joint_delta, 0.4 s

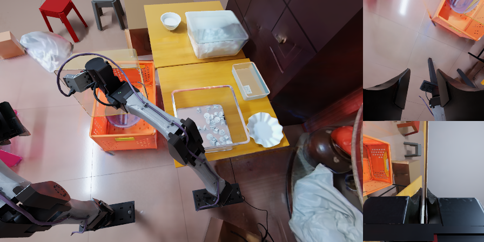R joints 43 135 130 -11 12 -78, 540 187 281, 83 49 -27, 31 1 95, 6. L joints 39 97 112 -82 8 16, 270 432 279, 39 15 -91, 37 -93 1, 54. Camera 2 -6 844, 41 -14 -90, -16 -98 8

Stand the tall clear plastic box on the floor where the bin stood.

R601510388362762869494 L500500500500500500501
